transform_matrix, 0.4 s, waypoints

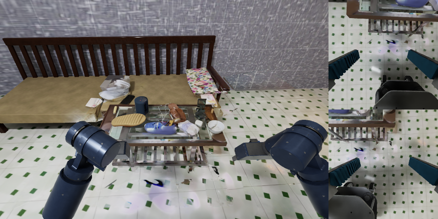R 535 -333 245, 42 2 -91, 4 -100 0, 92. L 544 206 238, 43 1 -90, 3 -100 1, 92. Base. Head 0 37. Camera 147 -1 787, 80 0 -60, 0 -100 0
right matrix: 0.907 0.036 0.420 0.535 0.032 -0.999 0.015 -0.333 0.421 0.000 -0.907 0.245; gripper: 0.092
left matrix: 0.903 0.035 0.428 0.544 0.034 -0.999 0.009 0.206 0.428 0.006 -0.904 0.238; gripper: 0.092
base: 0.000 0.000 0.000
head: 0.000 0.653

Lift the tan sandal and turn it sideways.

right matrix: 0.903 0.036 0.428 0.535 0.031 -0.999 0.019 -0.333 0.428 -0.004 -0.904 0.245
left matrix: 0.903 0.036 0.429 0.544 0.035 -0.999 0.008 0.206 0.429 0.008 -0.903 0.239
base: 0.020 0.003 0.000
